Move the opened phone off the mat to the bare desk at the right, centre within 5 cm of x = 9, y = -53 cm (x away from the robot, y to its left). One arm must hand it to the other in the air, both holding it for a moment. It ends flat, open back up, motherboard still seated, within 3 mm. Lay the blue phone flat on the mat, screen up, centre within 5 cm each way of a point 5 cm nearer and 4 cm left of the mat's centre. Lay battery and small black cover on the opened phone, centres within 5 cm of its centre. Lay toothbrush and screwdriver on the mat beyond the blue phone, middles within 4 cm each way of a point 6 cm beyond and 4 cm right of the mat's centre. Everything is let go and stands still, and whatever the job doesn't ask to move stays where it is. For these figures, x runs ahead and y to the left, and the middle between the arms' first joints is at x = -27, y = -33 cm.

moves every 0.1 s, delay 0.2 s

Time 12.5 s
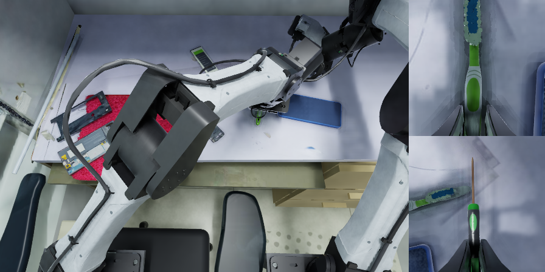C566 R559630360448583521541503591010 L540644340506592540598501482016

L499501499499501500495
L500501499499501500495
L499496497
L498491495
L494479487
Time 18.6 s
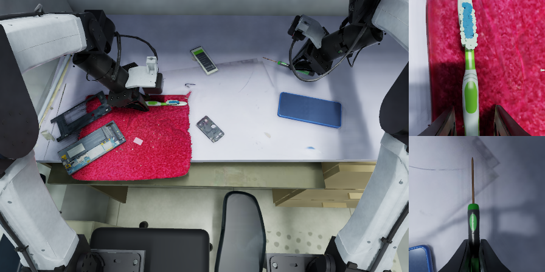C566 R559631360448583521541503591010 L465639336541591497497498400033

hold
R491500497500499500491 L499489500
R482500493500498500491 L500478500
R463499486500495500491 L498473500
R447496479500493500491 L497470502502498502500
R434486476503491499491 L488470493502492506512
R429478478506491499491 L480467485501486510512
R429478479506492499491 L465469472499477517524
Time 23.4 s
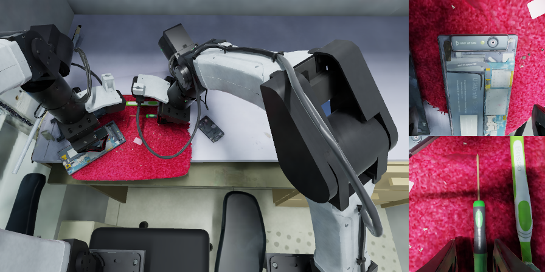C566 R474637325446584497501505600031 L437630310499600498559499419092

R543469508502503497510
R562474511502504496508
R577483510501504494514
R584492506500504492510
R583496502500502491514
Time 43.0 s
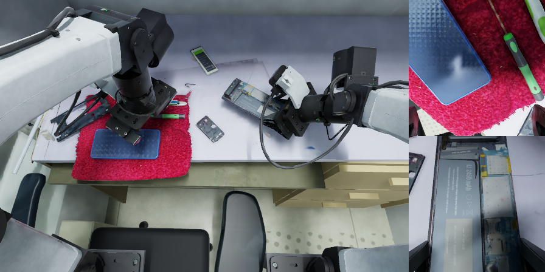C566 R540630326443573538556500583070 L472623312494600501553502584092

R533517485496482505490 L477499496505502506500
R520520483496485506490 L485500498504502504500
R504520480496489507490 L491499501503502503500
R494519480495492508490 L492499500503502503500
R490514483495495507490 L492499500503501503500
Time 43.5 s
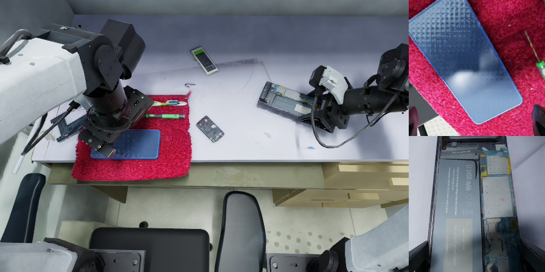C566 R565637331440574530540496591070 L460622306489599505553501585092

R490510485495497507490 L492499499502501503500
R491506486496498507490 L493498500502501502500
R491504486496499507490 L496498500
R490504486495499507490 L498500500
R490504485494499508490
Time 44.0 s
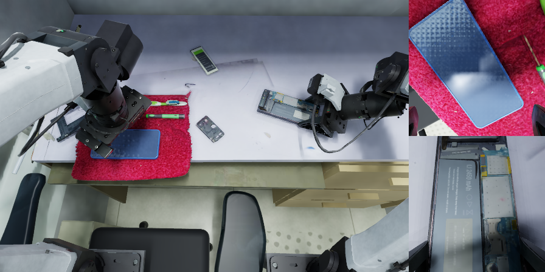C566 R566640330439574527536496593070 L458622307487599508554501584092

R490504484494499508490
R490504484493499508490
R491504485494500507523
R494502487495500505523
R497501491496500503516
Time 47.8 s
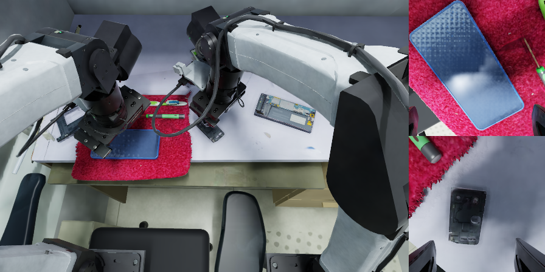C566 R506630322490600501565506575063 L458622307487599508554500584092

R504506498500507495500
R501502501501504497500
R499501502502502499500
R499501502
R498501502
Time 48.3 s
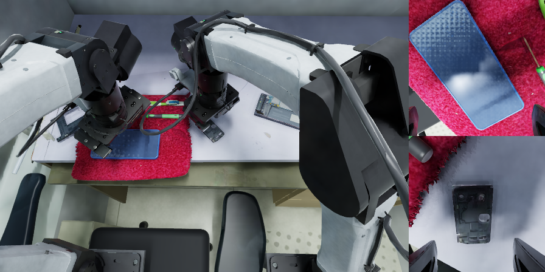C566 R506633320500600496574503567062 L458622307487599508554500584092

R498501502
R498501502
R498501501
R498501500
R498501499
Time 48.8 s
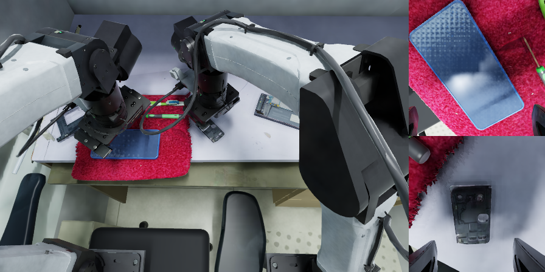C566 R506633320500600496575503567062 L458622307487599508554500584092

hold
hold
hold
hold
hold
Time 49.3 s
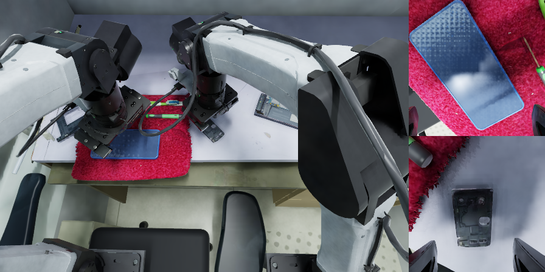C566 R505633320500600497574502567062 L458622307487599508554500584092

hold
R500506500
R501512499
R501523498
R500530499
R499527501
R497523503
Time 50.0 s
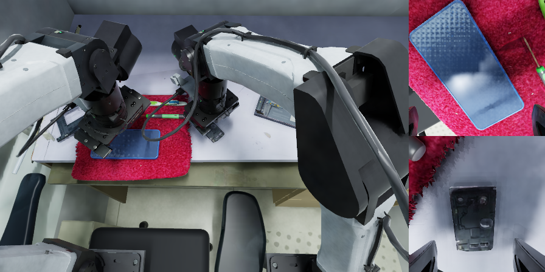C566 R506637319500600496574502567062 L458622307487599508554500584092

R496515505
R497510504
R498507503
R499506501
R499505500
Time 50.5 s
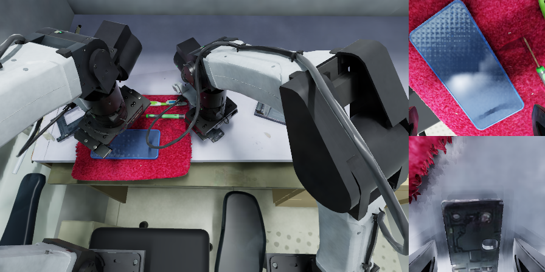C566 R506643319500600497574502567062 L458622307487599508554500584092

R500506500
R500505500
R500505499
R500505499498500500466
R500505500498500500466
R501505499498500500482
R501505499498500500491
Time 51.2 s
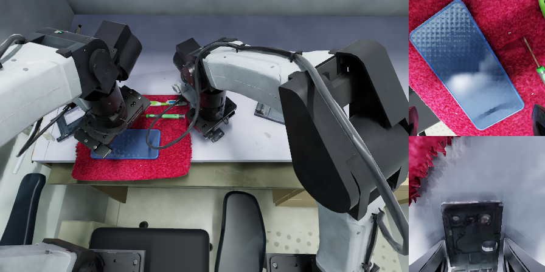C566 R506643319500600498574501567042 L458622307487599508554500584092

R501505499498500500491
R501505499498500500491
R501492499
R501480499
R501468499
R500456500
R500461500
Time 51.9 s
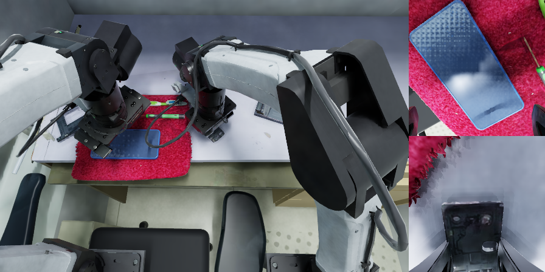C566 R506643319501600497574502567038 L458622307487599508554500584092

R501469500
R502476498
R500477499502500502490
R499477501503500503490
R499477503504500503490
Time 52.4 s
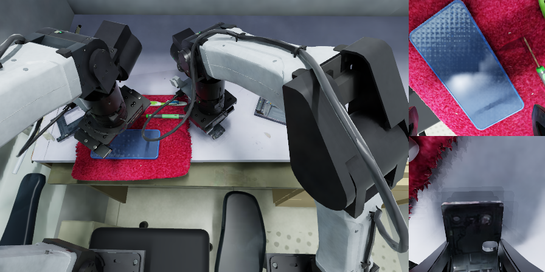C566 R506638319503600494574502567038 L458622307487599508554500584092

R498478504504500503490
R498483504503500503490
R498491502
hold
R500503499
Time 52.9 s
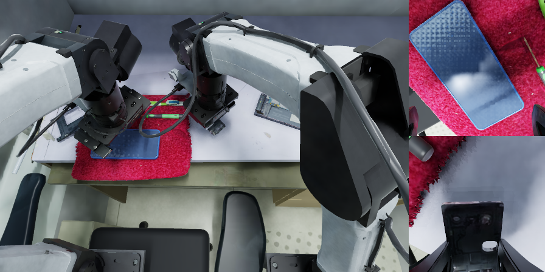C566 R505632320500600497574502567038 L458622307487599508554500584092

R500503500
R500503500
R500503500
R500503500
R500503500
R500503500
R500503500
R500503500
R507503502500505500490
R514502505500510500490
R530502510500521500490
R544501514500531499490
R557499518500542499490
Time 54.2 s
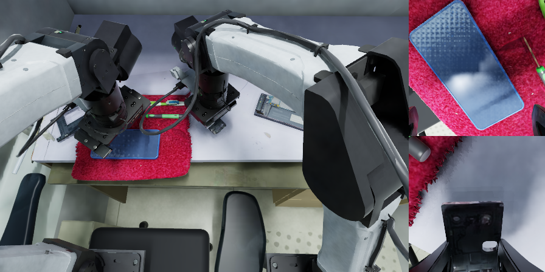C566 R507632320500600497577502564038 L458622307487599508554500584092

R562494521502548500490
R565492522503552500490
R565491522503553500490
R557496519503548500490
R549501516503543500490
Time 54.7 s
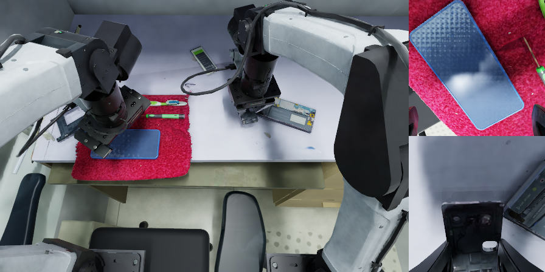C566 R531634328499600495599502515038 L458622307487599508554500584092

R533507513503532499490
R522514510502524499490
R510519505500514499490
R505524501499509499490
R504522498498505499490
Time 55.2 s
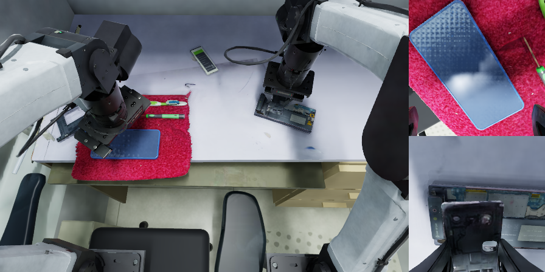C566 R548634335497600499595502470038 L458622307487599508554500584092

R504517498499504499490
R503511499
R503509499
R504508498
R504507497
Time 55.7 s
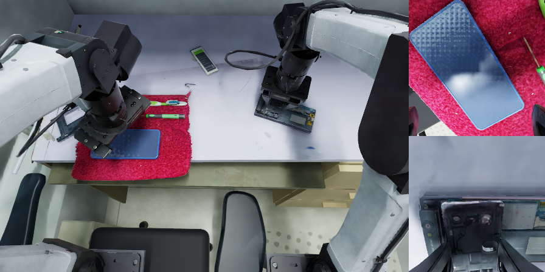C566 R548639335497600500594502466038 L458622307487599508554500584092

R504507496
R504507496
R503506497498502499517
R503505499499501499517
R502503499499500500513
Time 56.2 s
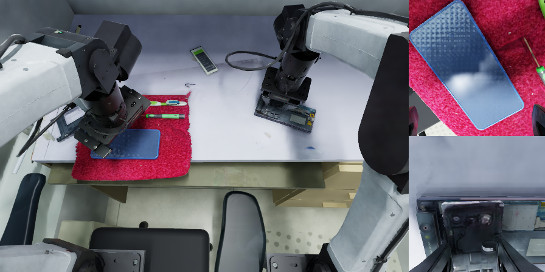C566 R548639335498600499594502465039 L458622307487599508554500584092

hold
hold
hold
hold
hold
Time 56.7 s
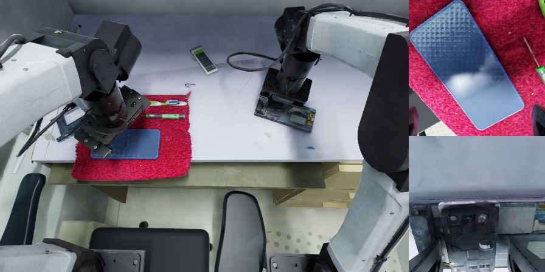C566 R549640335498600499593502464053 L458622307487599508554500584092

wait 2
R499489500
R499478500
R498473502
R496471505502498500500
R486472513506493500500
R477472519509488500500
R461473534514480501500
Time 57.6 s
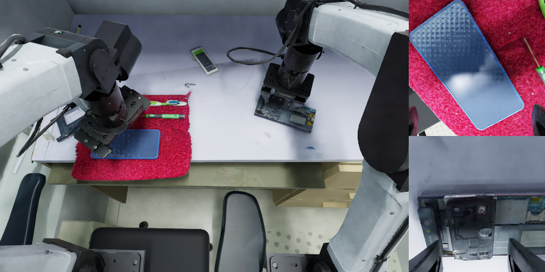C566 R548636335498600497593501464053 L458622307487599508554500584092

R448477544518473501500
R440484552520469501500
R438492556521467501500
R437494559523466501500
R436492562525465502500
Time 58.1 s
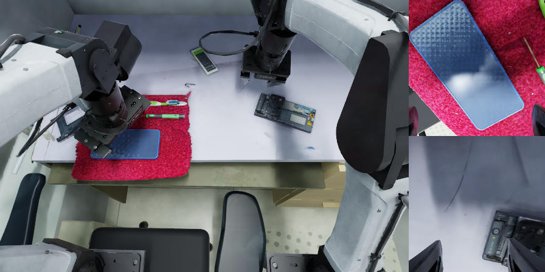C566 R532630348494599512599507492053 L458622307487599508554500584092

R438490561525466503500
R438489560525467503500
R447493549521472503500
R455497539518476503500
R469499525513484502500
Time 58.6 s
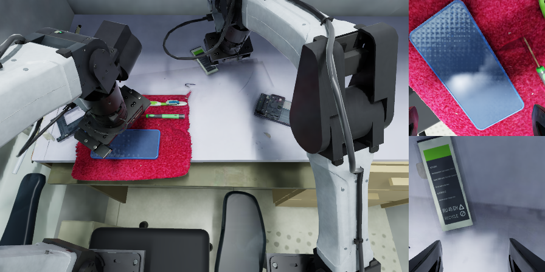C566 R513632366485594530595506530053 L458622307487599508554500584092

R478499518510489502500
R483494513508493503500
R485490512507495503500
R486489510506497503500
R487489509505498503500
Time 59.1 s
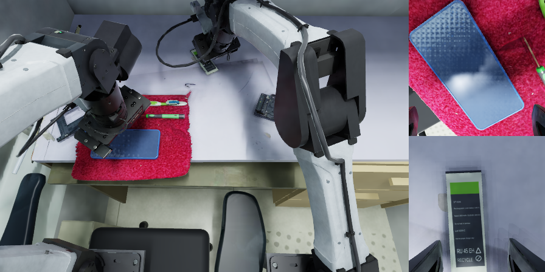C566 R505636374479591536588502548053 L458622307487599508554500584092

R487489508505498503500
R487490508505498503500
R489491506504498503500
R492494504503498502500
R496497502
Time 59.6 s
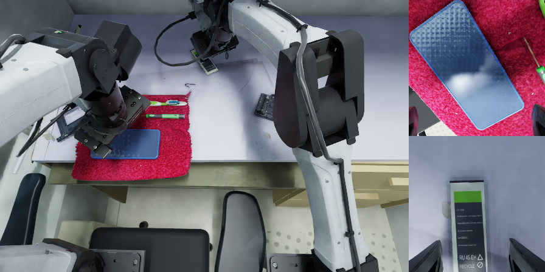C566 R503634375477589538587502549053 L458622307487599508554500584092

hold
hold
hold
hold
R500512500
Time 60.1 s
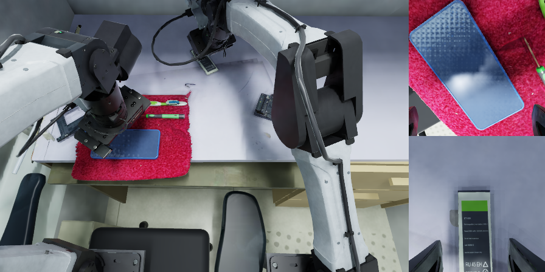C566 R501633376475588540586502550053 L458622307487599508554500584092

R499524501
R499532500
R500538498
R500531497
R500520498
R500510499
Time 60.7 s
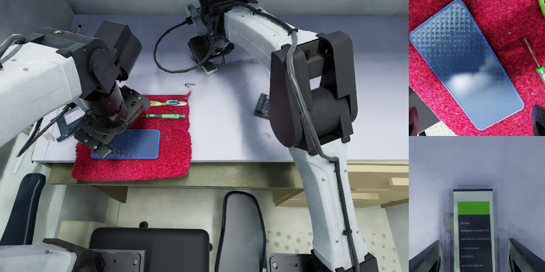C566 R501641377475588540586502550053 L458622307487599508554500584092

R500506498
R501507497
R501507496
R501507495
R501507495
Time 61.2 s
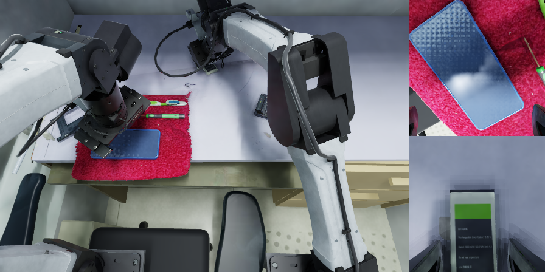C566 R501643378474587541586502550053 L458622307487599508554500584092

R501506495
R502506495
R502506494498500499472
R502506494497500499472
R503506493497500498484
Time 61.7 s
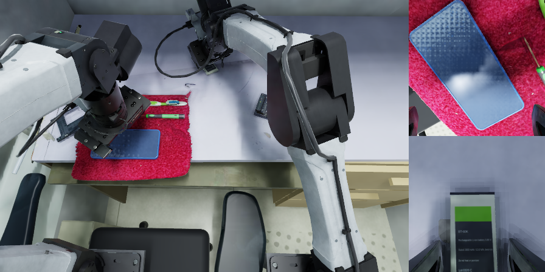C566 R500643378474587542586501551047 L458622307487599508554500584092

R504506492496500498491
R504506493497500498491
R504506493497500498491
R504493493497501498490
R503480494497500498490
R503468494497500498490
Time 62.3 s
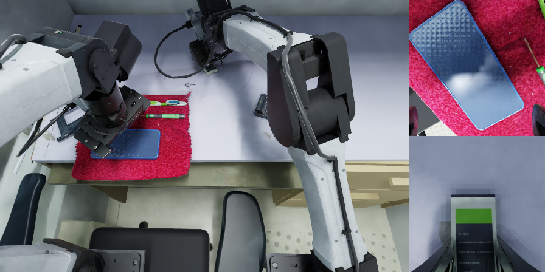C566 R500643378473586543586501551035 L458622307487599508554500584092

R502456496
R500458502
R497460509506501502490
R496463515509501503490
R494462519511501504490
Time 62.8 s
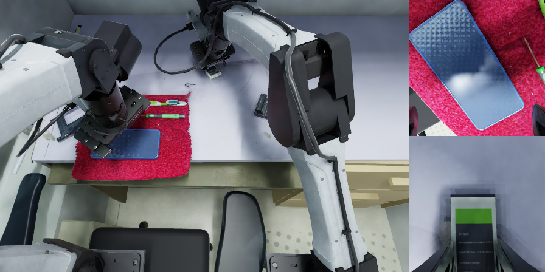C566 R502641372478592532586503551035 L458622307487599508554500584092

R493462521512501504490
R493462521512501504490
R494464519511500504490
R495470515509500504490
R496477511507500503490
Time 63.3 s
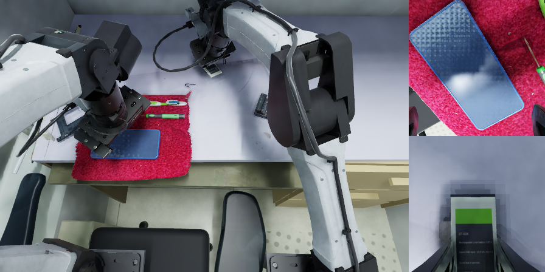C566 R502639373478592533586502550035 L458622307487599508554500584092

R497486508505500502490
R499495505
R500502502
R501504500
R501504500
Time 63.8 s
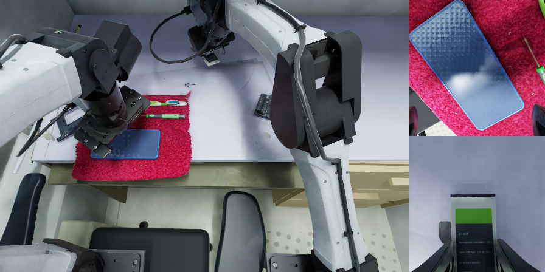C566 R501631377475588540586501551035 L458622307487599508554500584092

R501504500
R501504499
R501504499
R501504499
R501504499
R501504499
R501504499
R508504494499503500490
R514504490499506500490
R529502479499512500490
R539492475502517501490
R554484471504523501490
R563480472507528502490
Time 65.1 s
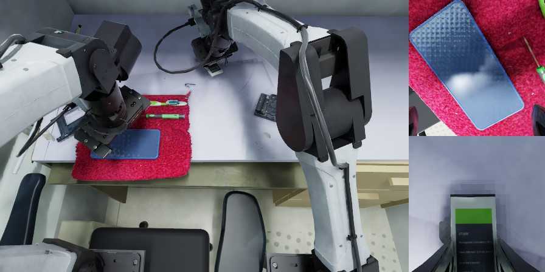C566 R503636372478590537588502548035 L458622307487599508554500584092

R567483471507530501490
R568489468506531501490
R567493467505531500490
R567495464504531500490
R567495463504531500490
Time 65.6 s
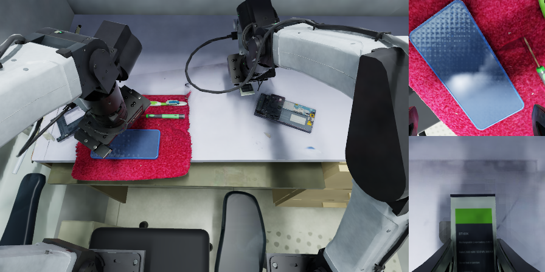C566 R529633353492590543599501516035 L458622307487599508554500584092

R568496461504531500490
R561500465503528499490
R555506468502525499490
R539513478502519499490
R528519483501514499490
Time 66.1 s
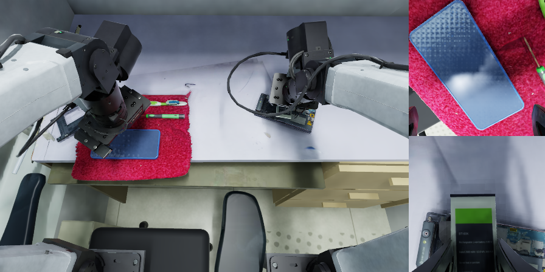C566 R554632337508589545598501480035 L458622307487599508554500584092

R516519492501508499490
R509517497502505499490
R507513500501504499490
R506513498500503499490
R506512497498503499490
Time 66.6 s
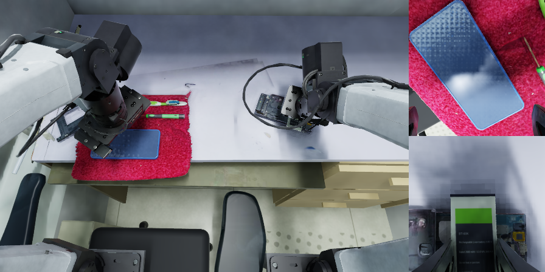C566 R562637332514588546595502468035 L458622307487599508554500584092

R506512495497503499490
R506513494497503498490
R506512494497503498490
R506512494497503498490
R505510494497502499490
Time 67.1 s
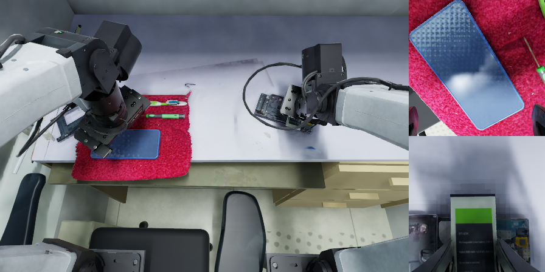C566 R562637333514587547594503467035 L458622307487599508554500584092

R504506496498501499517
R503502498499501500517
R501501499499500500513
hold
hold
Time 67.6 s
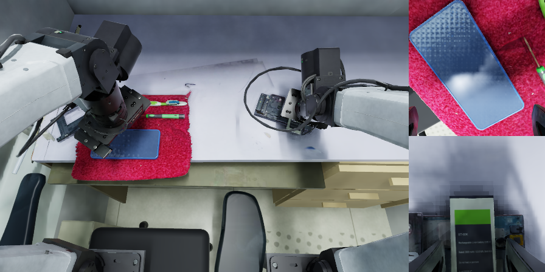C566 R563640332516588545594501465050 L458622307487599508554500584092

hold
hold
hold
hold
hold
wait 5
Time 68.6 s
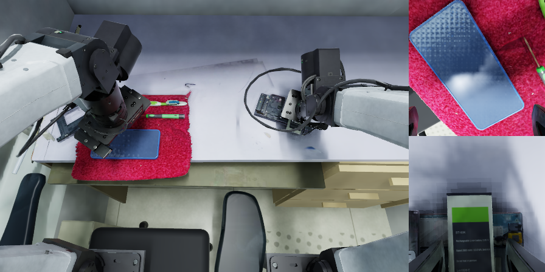C566 R564640331516588544594500465050 L458622307487599508554500584092

R499488501
R499477501
R502469500
R505462498
R513459491
R519458484
R523462480
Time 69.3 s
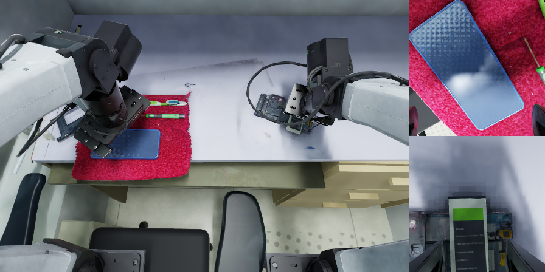C566 R565634331516589543593500464050 L458622307487599508554500584092

R522466479
R512478485
R503487492500497500500
R497492498501497500500
R497492500502497500500
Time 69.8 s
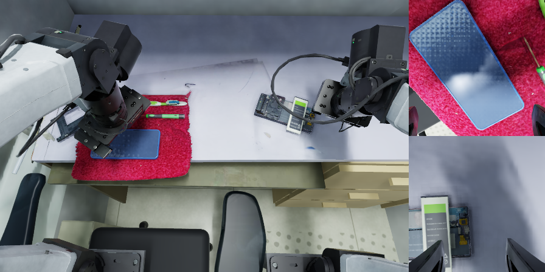C566 R574623324517589543593500462050 L458622307487599508554500584092

R497492502503498500500
R497492502503498500500
R497492502503499500500
R499494501
R499497501
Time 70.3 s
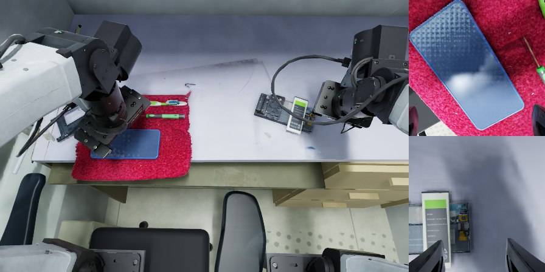C566 R574623324516589543593500464050 L458622307487599508554500584092

hold
hold
hold
hold
hold
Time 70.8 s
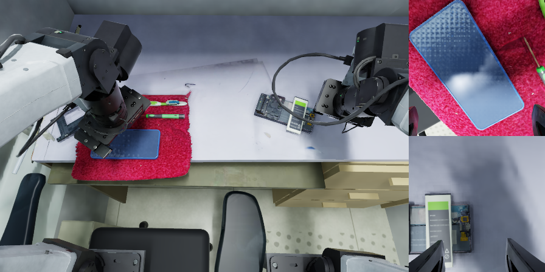C566 R574621324516588545593501464050 L458622307487599508554500584092

hold
hold
hold
hold
hold
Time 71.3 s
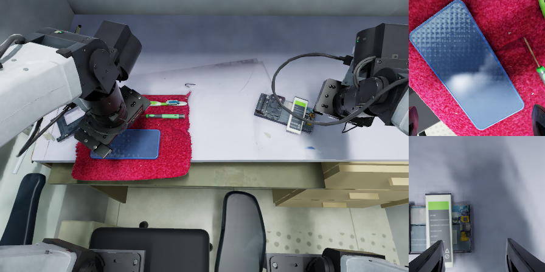C566 R574621324516588545593501464050 L458622307487599508554500584092

hold
hold
hold
hold
hold
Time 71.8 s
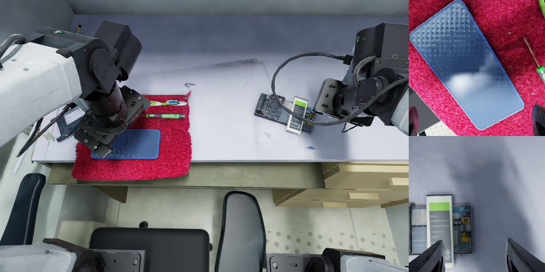C566 R574621324516588545593501464050 L458622307487599508554500584092

done
